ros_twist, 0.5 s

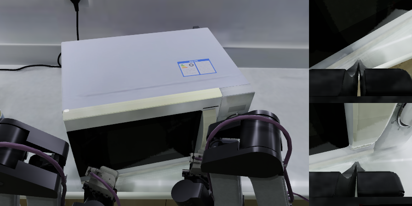R 217 -150 17, 99 -10 -10, -9 -99 4, 0. L 158 85 20, 93 -32 -16, -34 -94 -11, 0. Camera -255 -13 714, 73 -2 -68, -1 -100 2

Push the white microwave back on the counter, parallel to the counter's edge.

right_twist: {linear: {x: 0.000, y: 0.001, z: 0.002}, angular: {x: 0.00, y: -0.01, z: 0.01}}
right_gripper: {position: 0.000}
left_twist: {linear: {x: 0.001, y: -0.001, z: 0.002}, angular: {x: 0.00, y: 0.01, z: 0.00}}
left_gripper: {position: 0.000}
